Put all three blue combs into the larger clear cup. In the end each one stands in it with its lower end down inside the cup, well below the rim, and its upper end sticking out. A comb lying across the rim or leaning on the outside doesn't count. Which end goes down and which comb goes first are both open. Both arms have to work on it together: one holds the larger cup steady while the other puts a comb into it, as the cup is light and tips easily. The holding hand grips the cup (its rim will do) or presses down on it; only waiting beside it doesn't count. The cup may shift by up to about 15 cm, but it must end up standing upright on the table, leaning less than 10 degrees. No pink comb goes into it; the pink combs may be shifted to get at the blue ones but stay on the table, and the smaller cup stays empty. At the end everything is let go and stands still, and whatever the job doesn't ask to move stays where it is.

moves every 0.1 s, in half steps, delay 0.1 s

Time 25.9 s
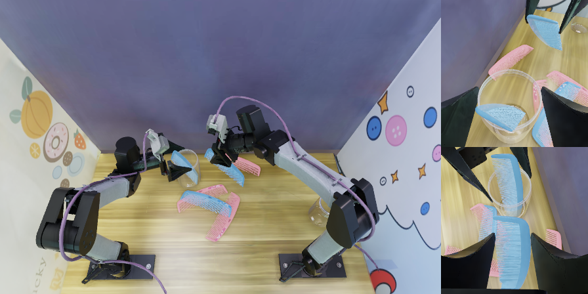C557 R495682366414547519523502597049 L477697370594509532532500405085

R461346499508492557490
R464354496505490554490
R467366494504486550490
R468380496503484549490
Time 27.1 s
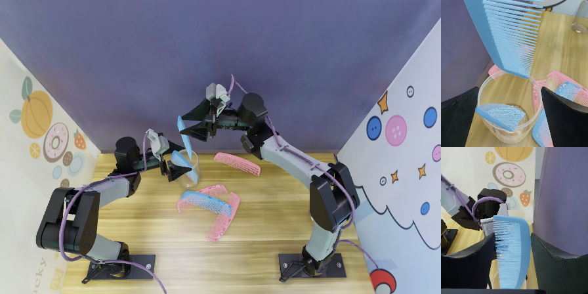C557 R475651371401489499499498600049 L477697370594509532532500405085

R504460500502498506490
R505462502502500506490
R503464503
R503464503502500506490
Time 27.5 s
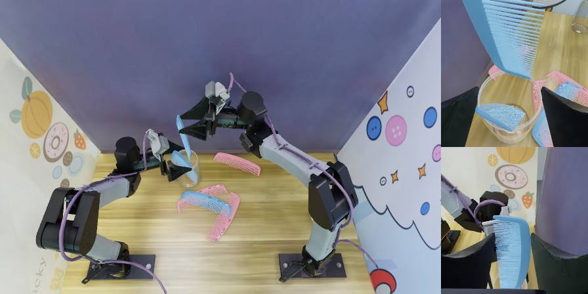C557 R475650370401488497497499600049 L477697370594509532532500405085

R503470503
R503484501
R503494501
R503498503
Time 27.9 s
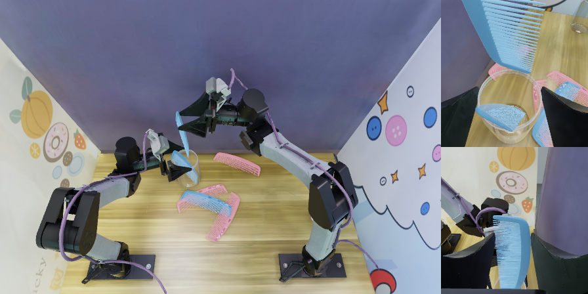C557 R475646370401486497497498600049 L477697370594509532532500405085

R503496503
R503498503
R503498503
R501498502
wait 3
R502510499
R502520499503502503490
R504550498502502504490
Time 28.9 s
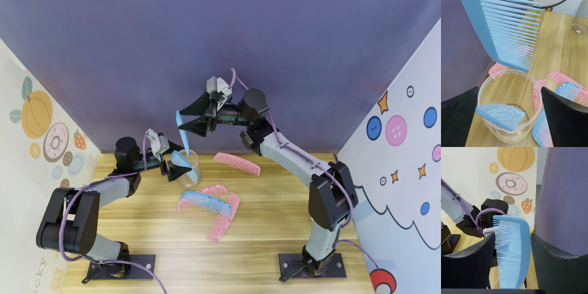C557 R475644370401484496497494600049 L477697370594509532532500405085

R504588498
R504616498487502495490
R504624498486502493490
R504612500486502493490
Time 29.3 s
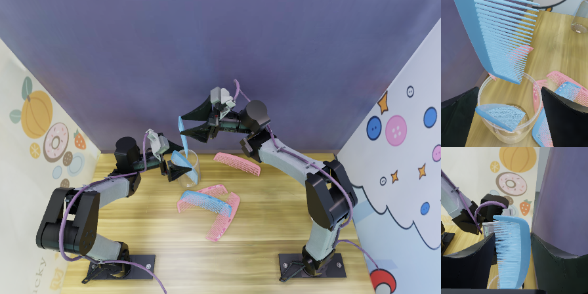C557 R476654369402481496497490600049 L477697370594509532532500405085

R502612499487502488490
R501612497488502486490
R499604498492502486490
R497602497495502487490
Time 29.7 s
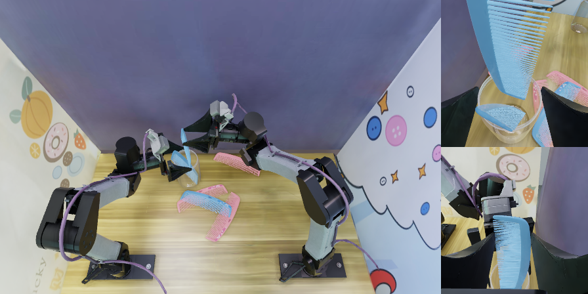C557 R476668369401485497497495600049 L477697370594509532532500405085

R496594495497502486490
R497588493497500486490
R497580493497500488490
R498568490498500490490
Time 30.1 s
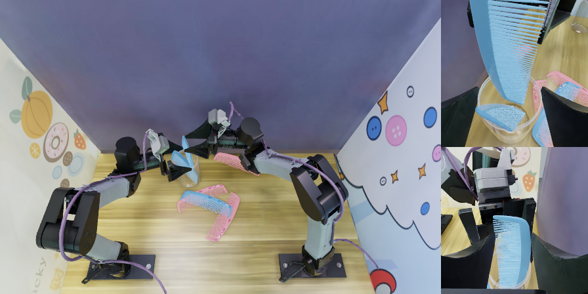C557 R476677370401489497498495600049 L477697370594509532532500405085

R498564490496500491490
R498556490497500493490
R498554490497500493490
R498556490496500491490
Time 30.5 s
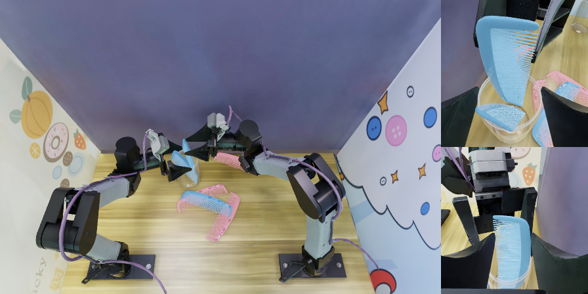C557 R476681370400490498498495600049 L477697370594509532532500405085

R498556490497500493490
R498554490497500493490
R498556490496500491490
R498548490495502493490
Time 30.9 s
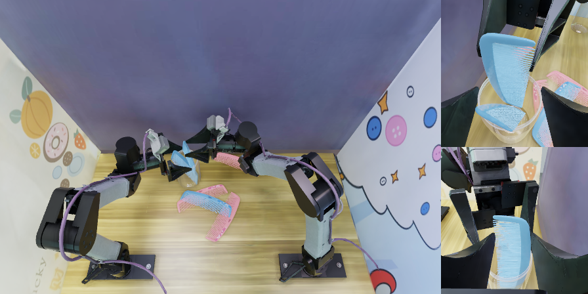C557 R476684370400492497498495600049 L477697370594509532533500405085

R500542489495502493490
R500540489495502493490
R498538490495502493490
R498538490495502493490
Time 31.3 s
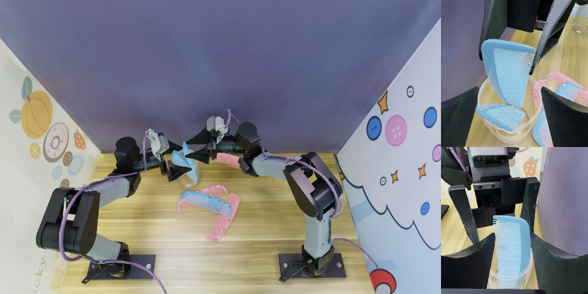C557 R476684370400492497498495600049 L477697370594509532533500405085

R498538490495502493490
R499530492496500495490
R498520494
R498510494
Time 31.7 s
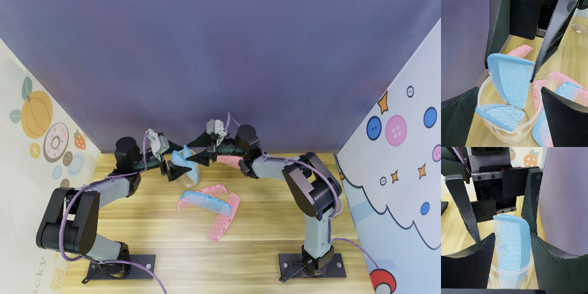C557 R476689369400494498498497600049 L477697370594509532533500405085

R498502496
hold
hold
hold
R499500498500500500514
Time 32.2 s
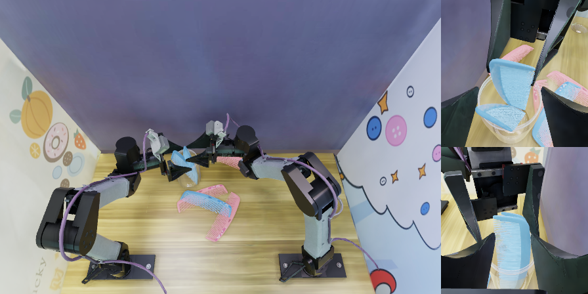C557 R476689369400494498498497600049 L477697370594509532533500405085

R499500498500500500511
R499500498500500500508
hold
hold
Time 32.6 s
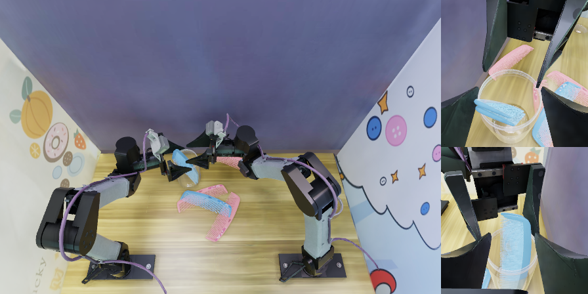C557 R476689369400494498498497600059 L477697370594509532533500405085

hold
R519494499501502497500
R537490496500504494500
R552486489502508488500
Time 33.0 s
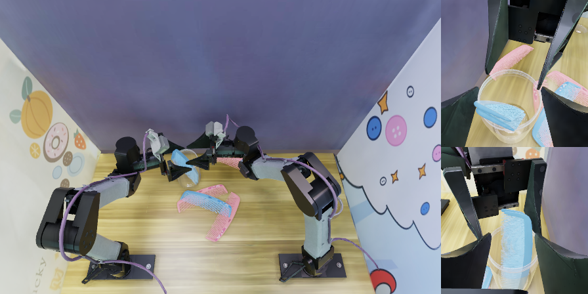C557 R477693368400498499499502600059 L477697370594509532532500405085

R559466485507510486500
R558472478509512481509
R553476482512516478509
R550482486513520475505
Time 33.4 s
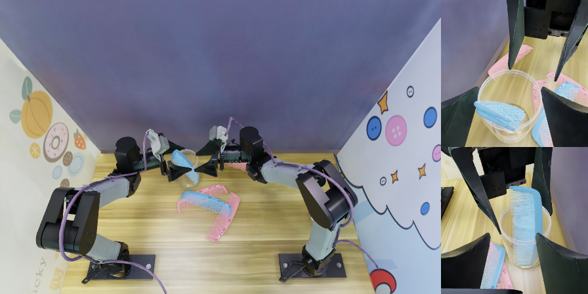C557 R485695362401514503504508600067 L477697370594509532532500405085

R547488489513522473500
R543492489511522469500
R539496484510522468500
R533498480510520466500
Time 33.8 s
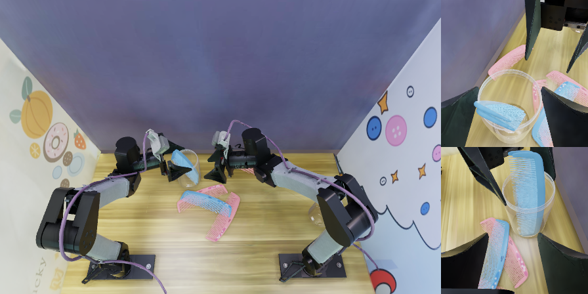C557 R493700358408536513517511598067 L477697370594509532532500405085

R531498481507520465500
R530498483507518465500
R525490487507516465500
R518480492508512466500
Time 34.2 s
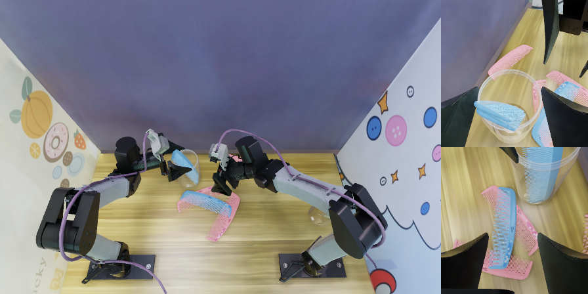C557 R500710349422561514527512595067 L477697370594509532532500405085

R513472495509508468500
R509476496509506468500
R507486497506504467500
R506500498503506466500
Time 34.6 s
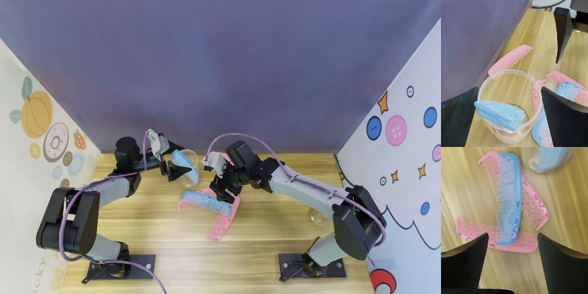C557 R504712344440579513531508595067 L477697370594509532532500405085

R508514499500506463500
R507520497497508462500
R506520498496510463500
R503526501498510468500
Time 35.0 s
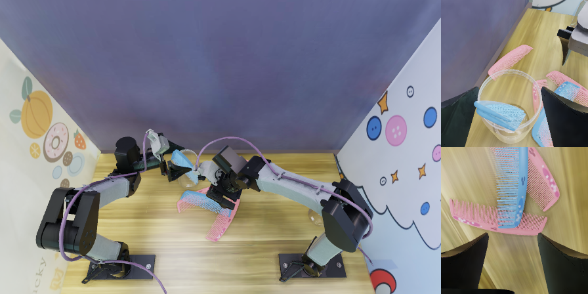C557 R509719339463593508533505594067 L477697370594509532532500405085

R497528503498510475500
R498526505499510481500
R490510508501510491500
R487504512502508499500
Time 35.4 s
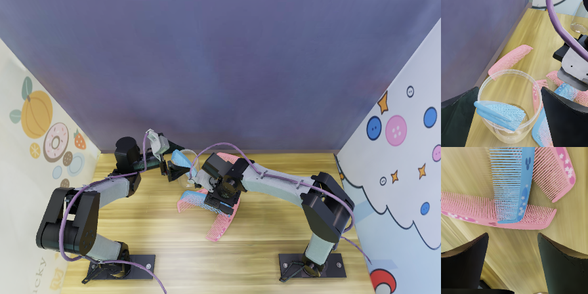C557 R511727337479598505536503593067 L477697370594509532532500405085

R482502514504506505500
R481504512503504507500
R484508509502504506500
R491514504
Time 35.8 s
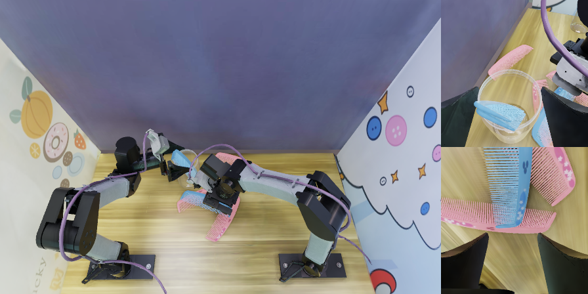C557 R509728339477597507536502593067 L477697370594509532532500405085

R496520500
R497520499
R497518499
R496510500
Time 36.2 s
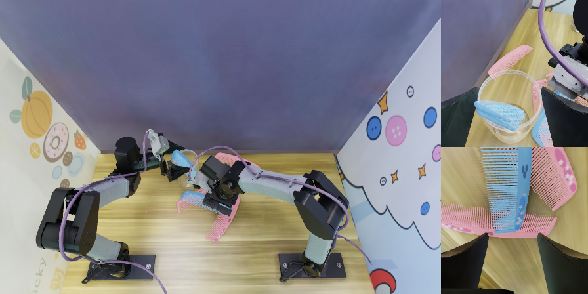C557 R509731339477597507537502593067 L477697370594509532532500405085

R496506500
R494502500
R494502500
R494502500
R494502500
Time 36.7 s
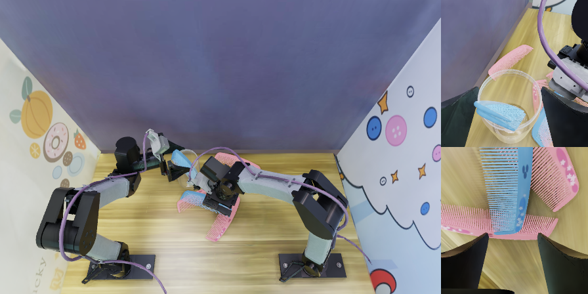C557 R509731339477597507537502593067 L477697370594509532532500405085

R496500500
hold
hold
R493504499500498500500
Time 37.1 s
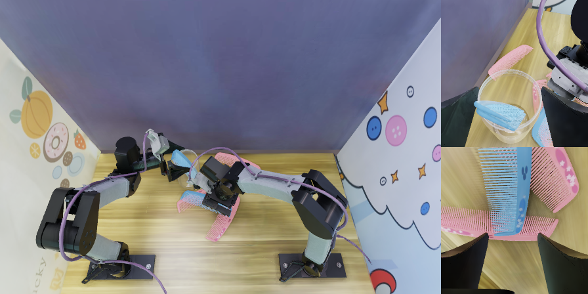C557 R509731339477597507538502592067 L477697370594509532532500405085

R490508496500496500500
R489512494500494500500
R489512494
R494516496
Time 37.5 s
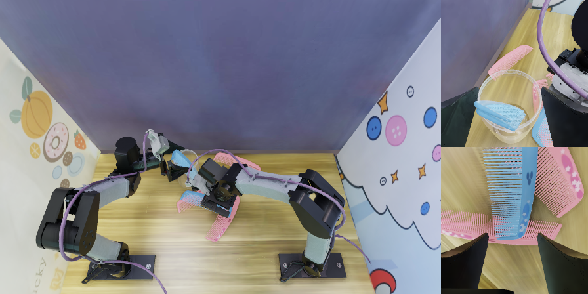C557 R507733338477597507536502593067 L477697370594509532532500405085

R498520496
R503520497
R505516496
R503510497
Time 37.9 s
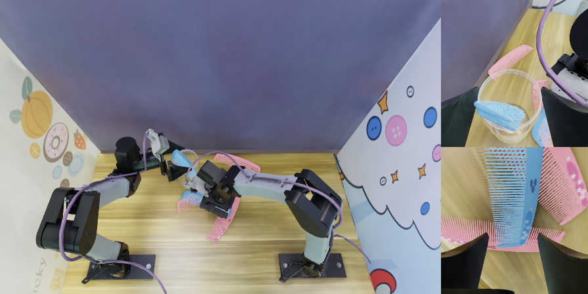C557 R507736338477597507536502593067 L477697370594509532532500405085

R503508497
R504506498
R504504498
R504504498
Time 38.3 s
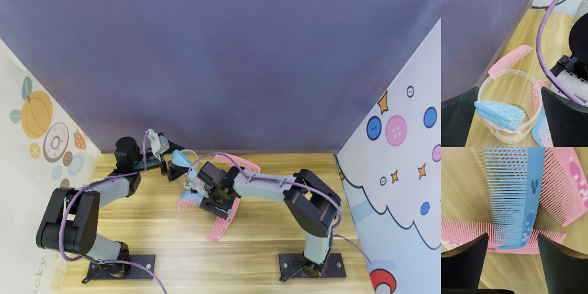C557 R507737338477597507536502593067 L477697370594509532532500405085

R504502498
R504502498500498500466
R504502498500498500466
R502502495498498501481
R503502497497498499487
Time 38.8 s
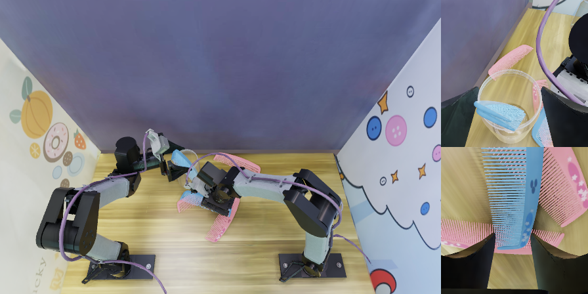C557 R506737338477597508536501593048 L477697370594509532532500405085

R503502497497498499487
R503502497498498501487
R503490492
R504476490
R510460472
R510442457
R507434443504500505490
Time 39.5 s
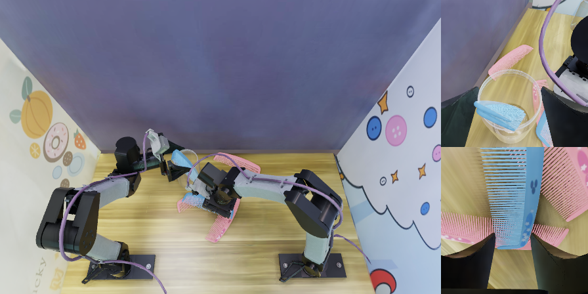C557 R510735333481598504534503594048 L477697370594509532532500405085

R502432436508504508490
R499446455508508508490
R505458455508510508490
R512464450507512506490
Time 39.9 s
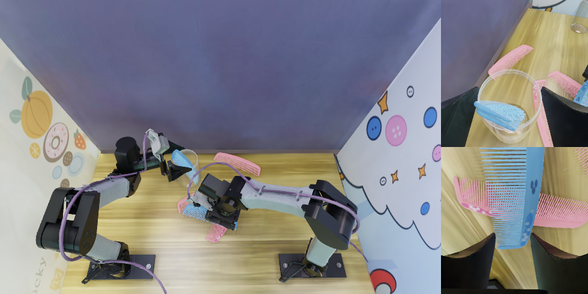C557 R511730322480598503533504594048 L477697370594509532532500405085

R510466457507510506490
R507472454508510508490
R511484448508510508490
R508486456508510508490
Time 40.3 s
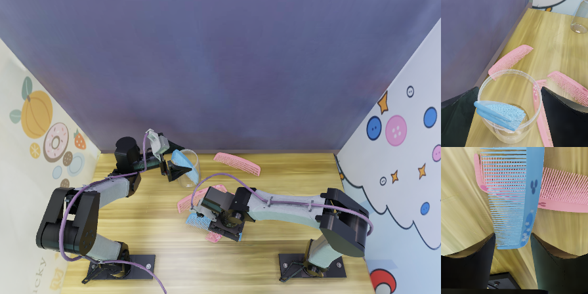C557 R516729311482598502533504594048 L477697370594509532532500405085

R504492457508512510490
R503500455509512511490
R504500462508510510490
R500504474508512510490
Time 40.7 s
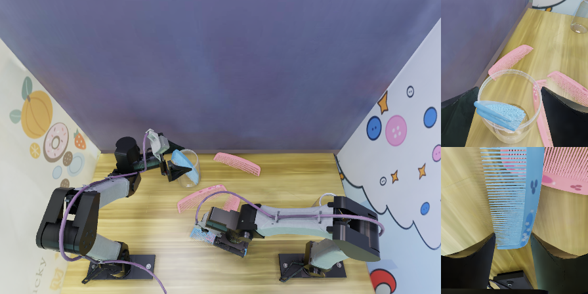C557 R519732301482598502533504594048 L477697370594509532532500405085

R493510483509512511490
R492510490509510511490
R491506499506508510490
R487496505506508510514
